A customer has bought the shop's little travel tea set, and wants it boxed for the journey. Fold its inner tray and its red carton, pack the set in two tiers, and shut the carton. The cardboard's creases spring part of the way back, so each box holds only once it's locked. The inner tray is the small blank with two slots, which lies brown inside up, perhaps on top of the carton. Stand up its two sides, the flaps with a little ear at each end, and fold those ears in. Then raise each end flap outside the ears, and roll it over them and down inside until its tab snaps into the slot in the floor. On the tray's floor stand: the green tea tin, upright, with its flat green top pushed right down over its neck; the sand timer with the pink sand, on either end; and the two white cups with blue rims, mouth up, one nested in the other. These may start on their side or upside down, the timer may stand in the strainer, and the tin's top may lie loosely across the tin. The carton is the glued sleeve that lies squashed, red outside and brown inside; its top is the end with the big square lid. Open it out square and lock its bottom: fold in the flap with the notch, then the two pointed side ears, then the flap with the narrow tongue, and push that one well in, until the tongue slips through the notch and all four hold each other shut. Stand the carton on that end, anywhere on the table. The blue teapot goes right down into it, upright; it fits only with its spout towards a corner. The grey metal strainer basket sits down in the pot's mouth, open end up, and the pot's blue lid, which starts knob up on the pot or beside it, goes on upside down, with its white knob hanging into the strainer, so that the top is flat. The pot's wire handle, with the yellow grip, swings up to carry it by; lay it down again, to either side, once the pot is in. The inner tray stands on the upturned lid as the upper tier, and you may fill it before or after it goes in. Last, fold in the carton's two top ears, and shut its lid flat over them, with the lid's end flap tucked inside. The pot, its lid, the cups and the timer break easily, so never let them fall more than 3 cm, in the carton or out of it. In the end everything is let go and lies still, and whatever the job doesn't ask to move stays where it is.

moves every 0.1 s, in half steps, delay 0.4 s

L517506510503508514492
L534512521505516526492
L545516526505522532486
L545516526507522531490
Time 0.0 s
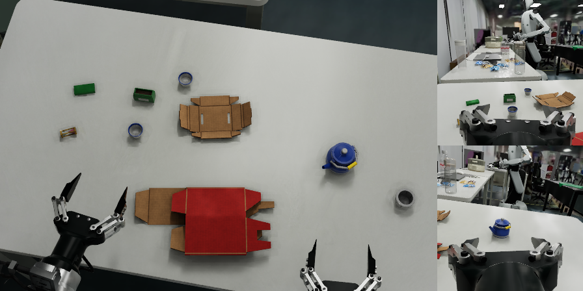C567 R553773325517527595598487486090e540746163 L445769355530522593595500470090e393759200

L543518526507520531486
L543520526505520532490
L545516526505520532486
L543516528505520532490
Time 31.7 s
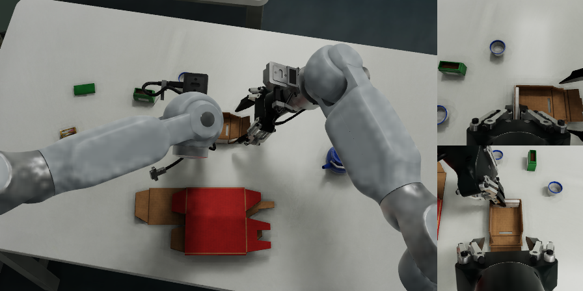C567 R506795389447585503506500600070e573714301 L487797391503593538600500493009e412699321

R494500501500502500481
R488500501500500500481
R484500500500500500490
R486500499500500500494e496490504
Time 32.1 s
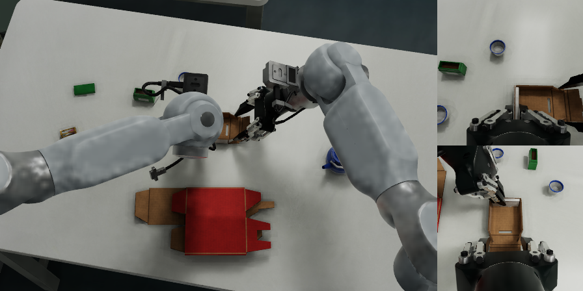C567 R507795389447585502505501600050e572714302 L487797391503593538600500493009e412699321

R492500499e500490504
hold
hold
hold
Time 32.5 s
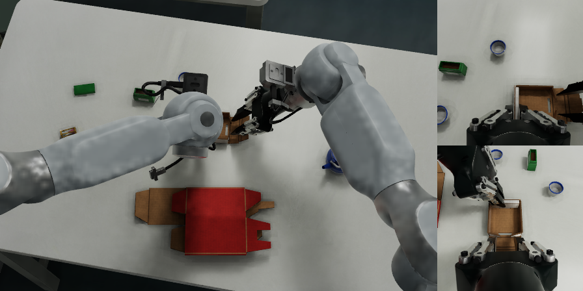C567 R505795390447585502506501600029e571713302 L487797391503593538600500493009e412699321

R514474499502498500493 L500500500500500500514
R528448497500498500494
R526458501494514505493 L500500500500500500506
R512484503489528509500
R506504495483532512500 L498484500
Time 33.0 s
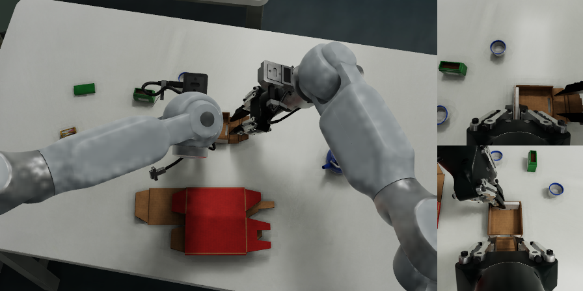C567 R505795389447585502506501600028e572712303 L487797391503593538600500493009e412699321

R508504497483532512500 L498466500
R510502499485532512500 L500454502
R510502499485532513500 L502452502
R504502498491518509500 L502472500
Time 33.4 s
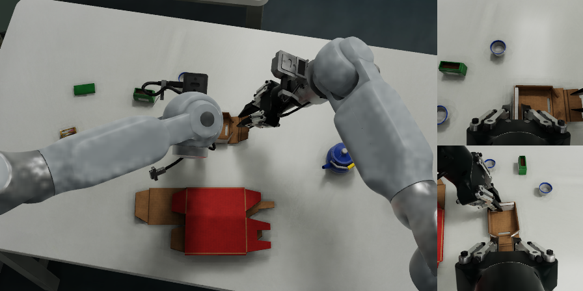C567 R508788389444583504518507598021e577711300 L487797391502593538600500493017e412699321

R504502498491518507494 L500488502504516498504e475502494
R504500500487528509494 L500498500504532496500e459500488
R510504497483532512494 L496502496503538494509
R510504495483532514500e524508478 L496502496506538495507
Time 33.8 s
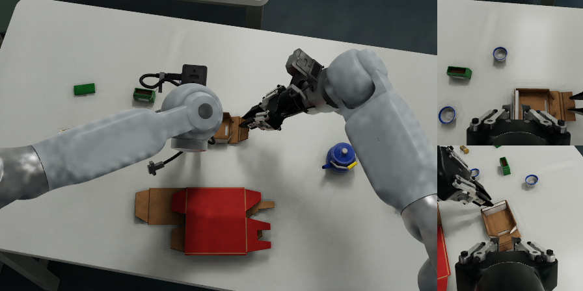C567 R510789389439579508537519591021e581714297 L487790391502593538600500493017e410696321

R508500497485532513500e535464489 L494502497506538495511
R514506495483532510500 L496502496504538496508e471462491
R518510494482530506500 L494500499504538496511e477452492
R514510495483530508500 L488498503506538497507
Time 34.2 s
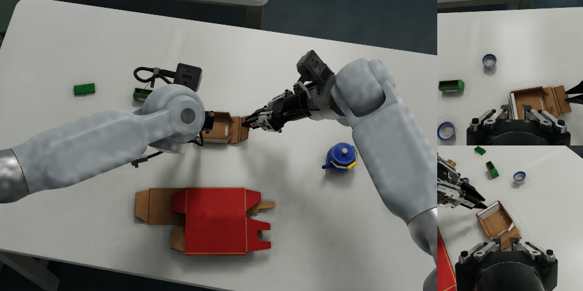C567 R511789389435575513552531579015e584717293 L487789392515591539596497471022e403695319

R513508493485530508495 L486502501506536497510
R513506493485530510495 L490504499506536495507
R511506493483530510495e519478488 L492500501506538495510e498456498
R512506495483530510500e517486488 L490500505506536495507e508448501
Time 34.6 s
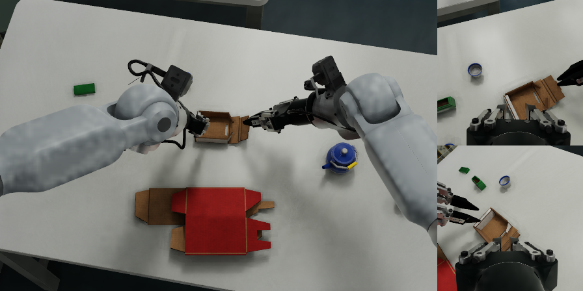C567 R512788390432570521566545560014e590709291 L488788392530588536583494445034e397690317

R510504495485530510500 L485498510506538499511
R510504495485530512500 L486502505506538497508
R505504493483530514500 L489502507506536495511
R506500497483532512500e515486488 L490502505506536495507
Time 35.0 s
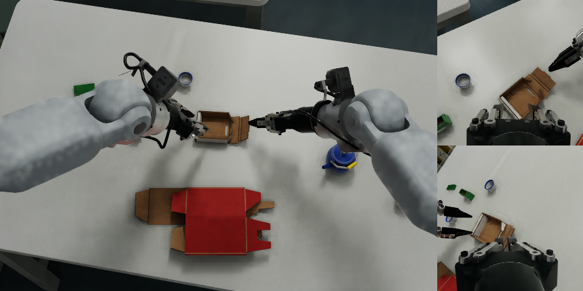C567 R514789389432568528573557538007e594705289 L489788390543585529565493424045e394685316

R506500497485532512495e513480491 L491502507506536497510e519496508
R509502493485530510495 L491502507506536497507e523502510
R507506493491516507500 L491502507506536495511
R499504494 L491502509506536495508
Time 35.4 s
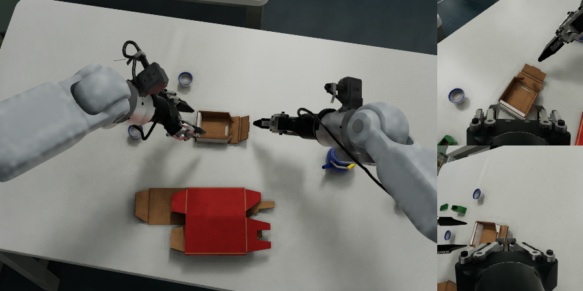C567 R516789389434566536574566513005e598706285 L488788390553583518540495409056e396681316

L489506507506536497510
Re497478510 L491504507508536495507
Re497478510 L491504509504520498505
L491506507
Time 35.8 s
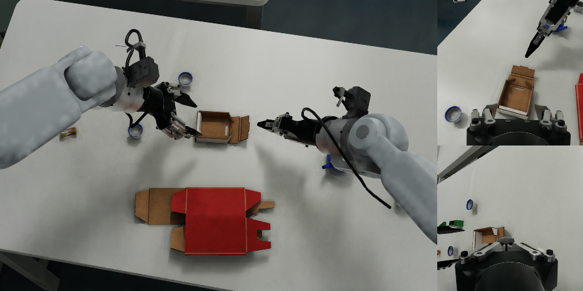C567 R517789389437565542570571496000e600704283 L488787390560580506513497401067e400682318

L498502502
hold
hold
hold
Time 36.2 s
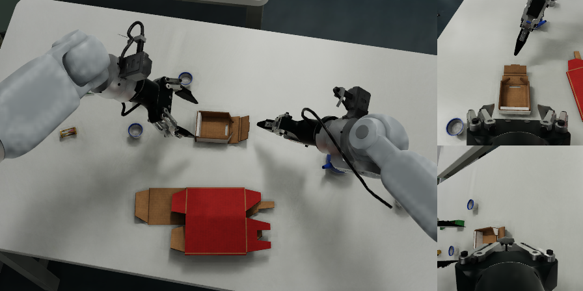C567 R517789389436565542570571496000e600701284 L487788391562578496494500400075e405686320

hold
R498526500 L508516499500500498500
R496550500500502500500 L516526500500502496500
R498562496 L520530496499502494500
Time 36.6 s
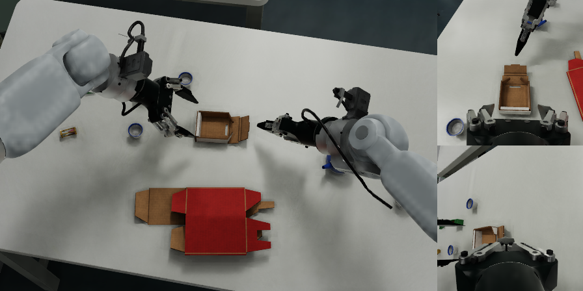C567 R517789389436565541570571496000e600702284 L487788391562578496494500400076e405686320

R500540496 L514516499
R502514500 L512516501500500496500
Re497484508 L516518502499500494500
Re497480510 L518522500
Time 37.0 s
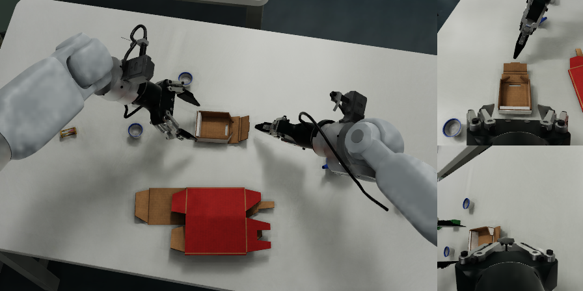C567 R516795389436565542570571496000e598703285 L489792391563578496493500400076e407689320

L514518499500500496500
L512508501
L508508501
L508510501e500520498
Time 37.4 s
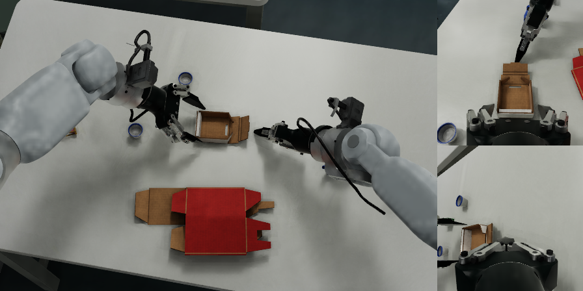C567 R516798389437565542570571496000e597704286 L491795391565576495493500400076e409693321

Re495482509 L510512499500500496500e500522498
Re495480511 L508508499
L500504502500498498488
L500502500500500500488
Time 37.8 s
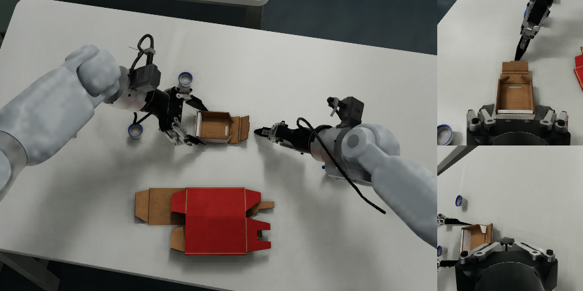C567 R516798389437565542570571496000e597703287 L493798391566575495492500400076e410696321

L500502498500500500481
L498502498500500500486
Re495486509 L496502500500500500491
Re497486506 L496504498500500502494
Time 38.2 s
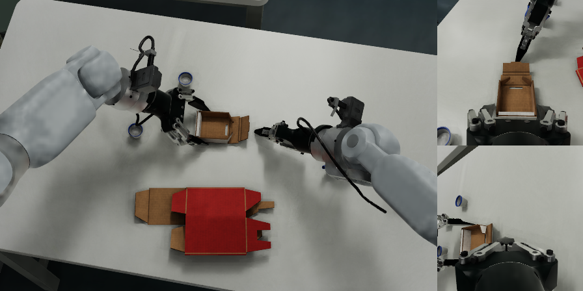C567 R516798389437565542570571496000e596701288 L494799391567574495493501400071e410698321

L498504498500500502494
L498504498500500500494
L498504498500500500504
L498504498
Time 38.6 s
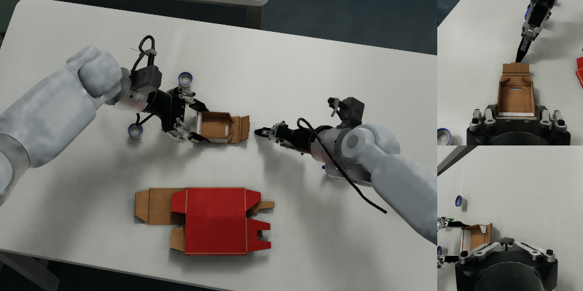C567 R516798389437565542570571496000e596700288 L494799391567574495493501400061e410698321

L498504498
hold
hold
hold
